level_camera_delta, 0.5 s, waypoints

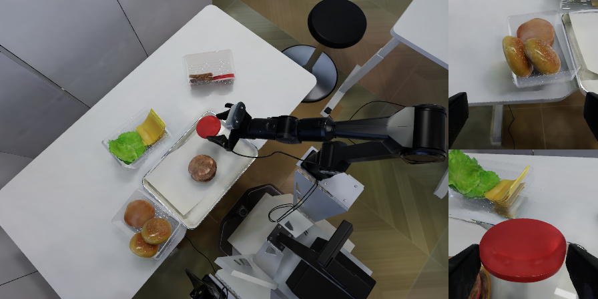R -24 611 220, -85 48 22, 32 15 93, 76. L -121 591 -224, -60 61 52, 69 6 73, 100. Camera 759, 1 97 24, 100 -1 0

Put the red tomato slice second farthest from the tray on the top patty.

R472546387521457521494 L500500500
